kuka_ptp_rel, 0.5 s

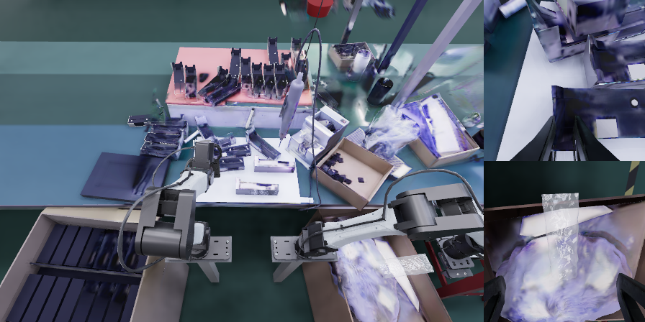R joints -94 125 89 -48 -1 -8, -24 -604 9, 1 -12 -99, -100 -8 0, 97. L joints -6 70 22 -2 -8 -9, 294 165 49, 64 7 -76, 11 -99 0, 17. Camera -197 44 843, 54 -2 -84, -1 -100 1

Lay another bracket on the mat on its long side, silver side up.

R: GRIP(97.9)
L: PTP_REL {A1 4.28, A2 -2.19, A3 18.23, A4 -36.63, A5 5.00, A6 4.55}
L: GRIP(3.0)
